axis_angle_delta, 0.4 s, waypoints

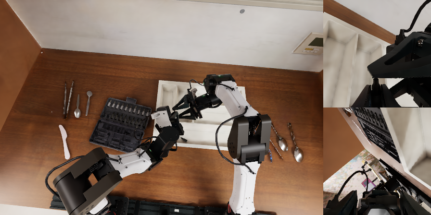R 376 -11 136, -32 86 -40, -41 -51 -76, 44. L 366 -4 135, 91 -24 -33, -2 -83 56, 11. Camera 58 35 845, 43 3 -90, 10 -99 2

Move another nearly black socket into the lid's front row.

right position: 0.2 -1.0 0.5; rotation: -0.05 -0.73 0.68 0.5; gripper: 4.3
left position: -0.2 1.2 -0.3; rotation: 0.86 -0.44 0.24 0.5; gripper: 0.5
